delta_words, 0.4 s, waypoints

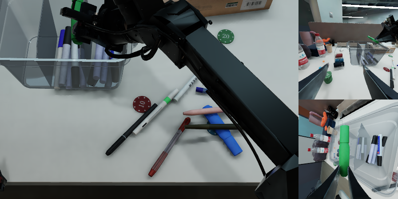R -107 640 445, -66 66 37, 74 66 14, 22. L -294 669 256, 3 1 100, 100 0 -3, 88. Camera 847, 1 90 44, 100 -2 0

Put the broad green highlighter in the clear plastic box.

R left 25 down 10 away 15 tipaway 2 ccw 4 tipleft 2 close 11 L right 0 tipaway 0
